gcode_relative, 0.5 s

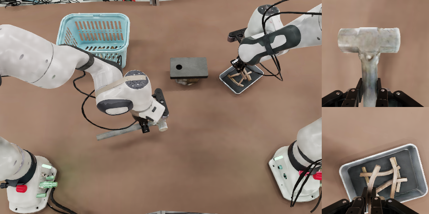R 424 -378 92, 0 0 -100, 33 -95 1, 9. L 168 74 82, 0 1 -100, -97 -23 0, 26. Camera -245 9 1071, 45 -1 -89, -4 -100 -1

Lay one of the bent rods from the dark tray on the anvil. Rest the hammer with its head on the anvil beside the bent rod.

T1 G91 G1 X9.5 Y51.8 Z37.6 A0.1 B0.2 C-13.2 S0.0
T2 G91 G1 X0.0 Y0.0 Z0.0 A0.0 B0.0 C0.0 S0.0
